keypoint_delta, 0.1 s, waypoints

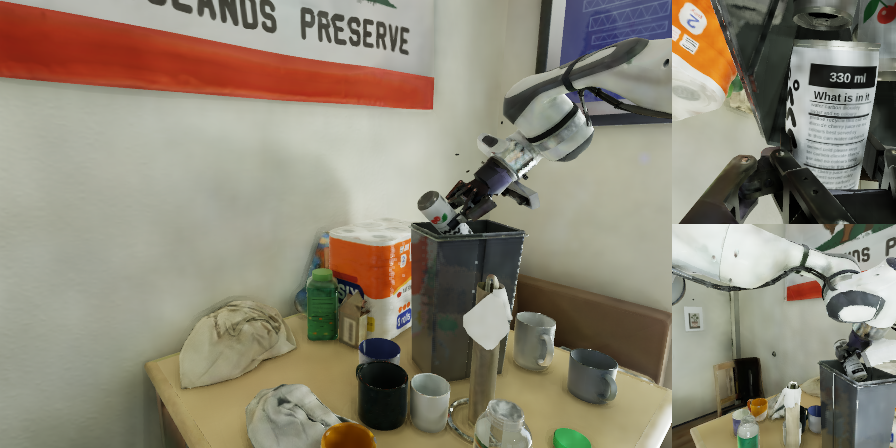R 257 168 858, -69 72 3, 16 19 -97, 52. Camera 538, 0 20 98, 100 0 0

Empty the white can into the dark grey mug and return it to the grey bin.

R496519499500497510499502501
